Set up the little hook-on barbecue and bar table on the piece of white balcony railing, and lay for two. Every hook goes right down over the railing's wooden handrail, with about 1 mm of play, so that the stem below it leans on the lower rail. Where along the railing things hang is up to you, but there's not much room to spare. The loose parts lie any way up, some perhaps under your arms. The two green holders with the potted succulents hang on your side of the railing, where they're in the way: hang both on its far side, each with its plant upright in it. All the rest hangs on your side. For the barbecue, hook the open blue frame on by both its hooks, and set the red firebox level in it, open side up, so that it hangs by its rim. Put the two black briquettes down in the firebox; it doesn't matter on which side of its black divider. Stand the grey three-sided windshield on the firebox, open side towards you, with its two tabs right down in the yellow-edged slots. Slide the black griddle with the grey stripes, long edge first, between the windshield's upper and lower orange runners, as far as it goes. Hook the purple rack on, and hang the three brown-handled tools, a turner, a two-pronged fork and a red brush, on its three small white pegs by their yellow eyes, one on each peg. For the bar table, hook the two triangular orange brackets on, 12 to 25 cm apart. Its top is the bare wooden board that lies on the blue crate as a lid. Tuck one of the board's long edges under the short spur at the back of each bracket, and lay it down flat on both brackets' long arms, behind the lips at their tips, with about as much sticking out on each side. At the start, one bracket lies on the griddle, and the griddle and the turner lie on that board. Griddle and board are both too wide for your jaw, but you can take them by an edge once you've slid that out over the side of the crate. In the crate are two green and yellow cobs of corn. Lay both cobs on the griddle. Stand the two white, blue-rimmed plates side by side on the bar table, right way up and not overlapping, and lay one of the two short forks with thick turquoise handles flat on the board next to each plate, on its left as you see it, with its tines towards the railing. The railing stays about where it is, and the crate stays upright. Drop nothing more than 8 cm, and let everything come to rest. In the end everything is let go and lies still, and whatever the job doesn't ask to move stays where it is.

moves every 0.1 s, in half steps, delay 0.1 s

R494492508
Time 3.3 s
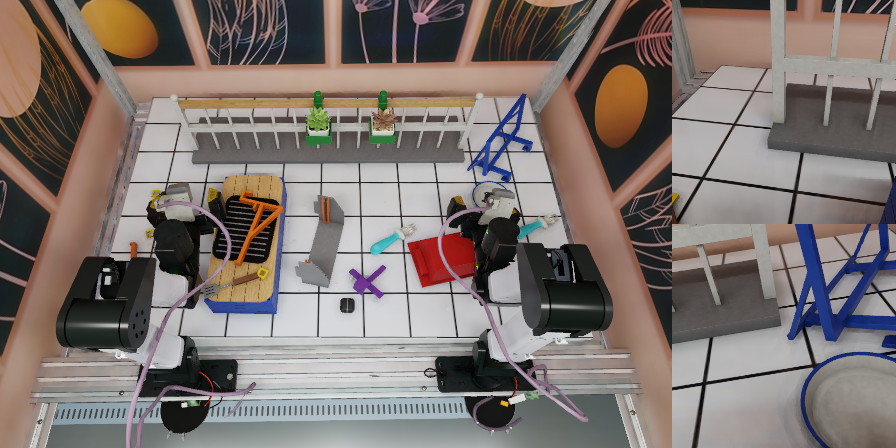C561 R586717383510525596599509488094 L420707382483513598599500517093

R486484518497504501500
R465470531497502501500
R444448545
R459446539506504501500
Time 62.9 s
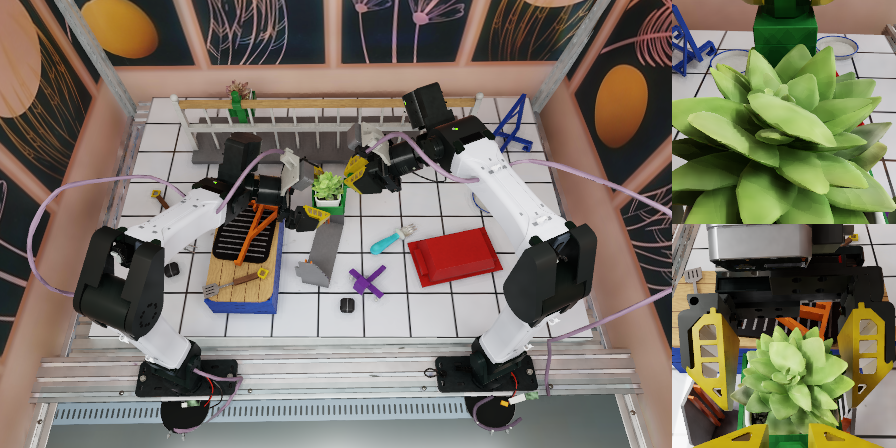C561 R508673367414551497498502600016 L500689367596529503503500400073

L499508502
L500510500
L500508500
L500508500
L500508500
L500508500
L500508500
L500508500
L500508500
L500508500
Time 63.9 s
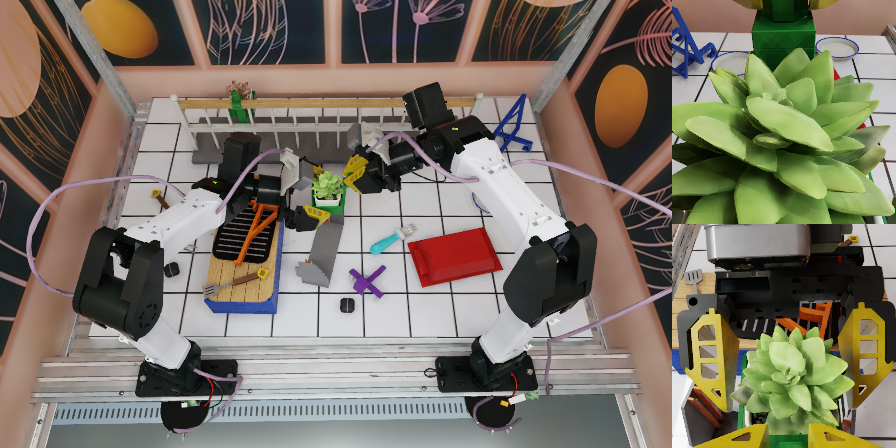C561 R507673367414550497498502600016 L500689367596529503503501400073

L500508500
L500508500
L500508500
L500508500
L500508500
L500506500
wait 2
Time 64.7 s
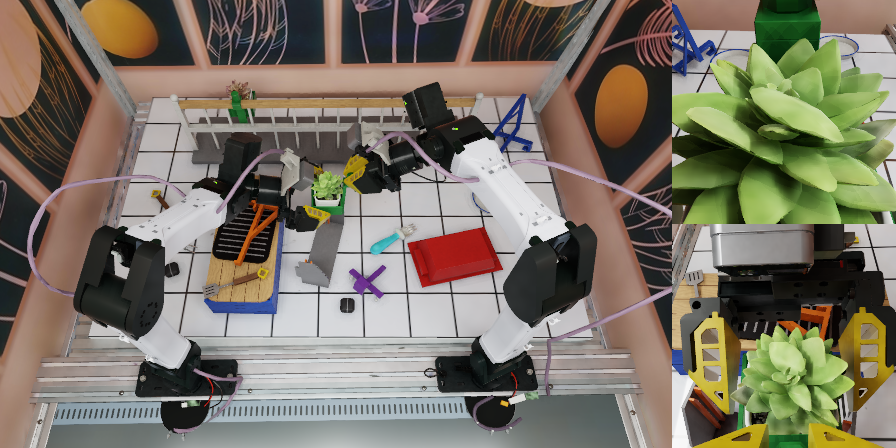C561 R507673367414550497498502600016 L500689368596529503503500400073

hold
hold
L488496501
R500500500 L477492501
L465482497
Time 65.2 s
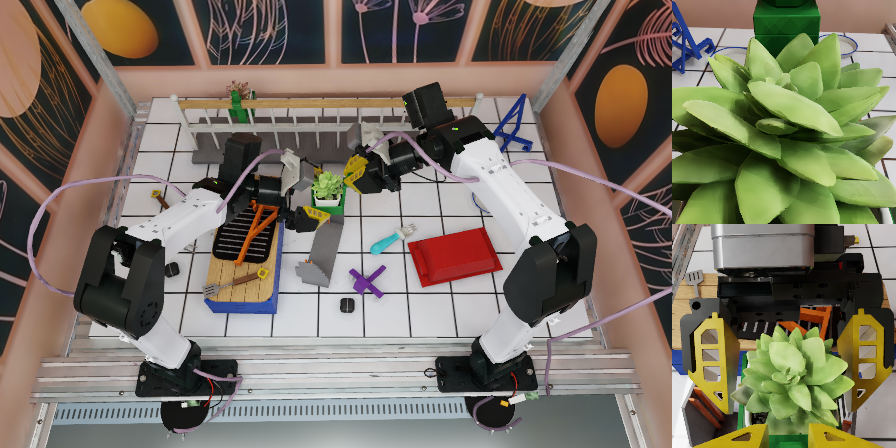C561 R507673367414550497498502600016 L500690367595530503503498400073

L455470494505502498500
L449466493506504497500
L447460492507504495500
L457452495513506493500
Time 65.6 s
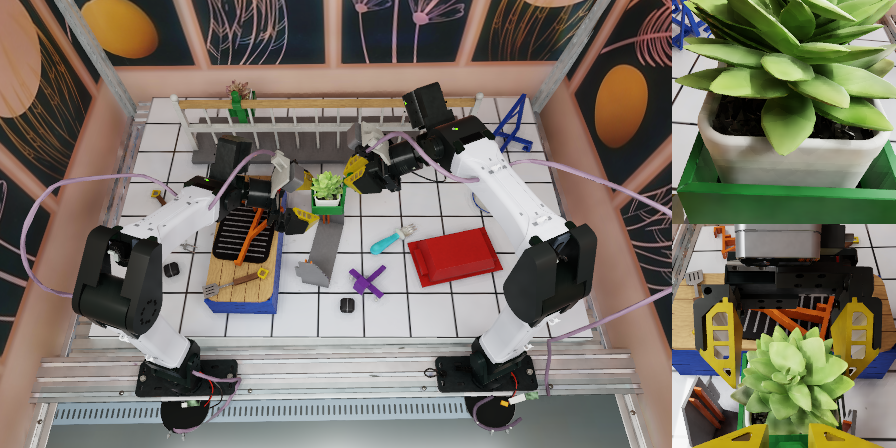C561 R507673367414550497498502600016 L494693367595532502505493400073

L468446496515506492500
L484446496517506493500
L492450494517504493500
R516494504497508496490 L496452495514504494500
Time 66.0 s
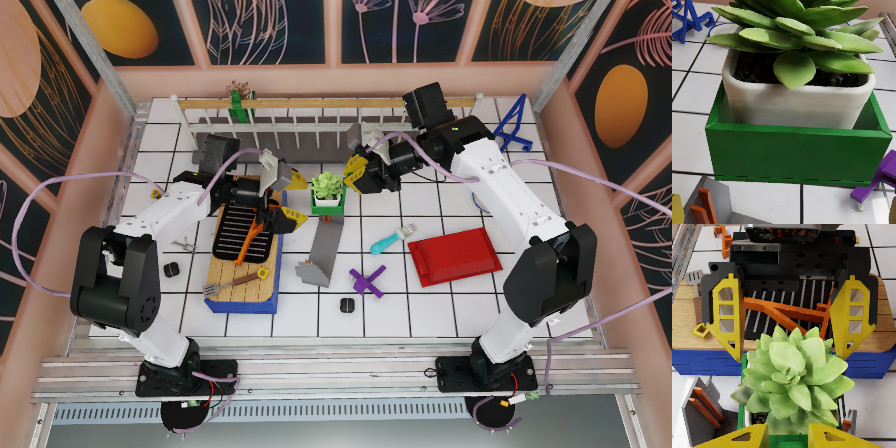C561 R507673367414550497498502600016 L489693367595532501504492400073

R531486510497516494490 L495452497514504494500
R544464519499526493490 L496452498514502494500
R553442528502536492490 L496450500515502492500
R542448523502532492490 L496456500514502494500
